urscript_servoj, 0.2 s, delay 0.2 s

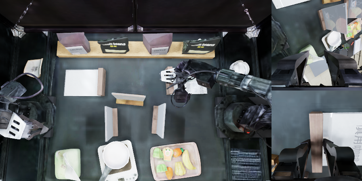R joints -32 5 33 6 44 -128, 173 -164 45, 1 13 -99, 3 -99 -13, 22. L joints -4 -54 36 -4 83 -79, -34 301 286, -10 -41 -90, -26 -87 43, 33. Camera 3 -1 865, 14 0 -99, 1 -100 0
servoj([-0.5664, 0.0936, 0.5815, 0.1053, 0.7626, -2.2281]) # right
rq_move(163) # right
servoj([-0.0778, -0.9356, 0.6205, -0.0649, 1.4422, -1.3863]) # left
rq_move(121) # left

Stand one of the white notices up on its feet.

servoj([-0.5592, 0.0696, 0.5607, 0.0905, 0.8145, -2.2088]) # right
rq_move(255) # right
rq_move(120) # left
